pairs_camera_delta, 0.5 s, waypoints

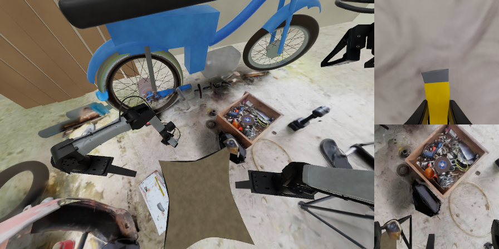R 411 -159 281, 10 1 99, 99 9 -10, 98. L -144 163 967, 18 58 79, -53 74 -42, 19. Camera 937, -5 -49 -87

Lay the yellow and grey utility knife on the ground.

R: position x=+0 y=+0 z=+0 | L: position x=+0 y=+0 z=+9 rotation rx=+0.2 ry=-0.2 rz=-0.9 grip=-4
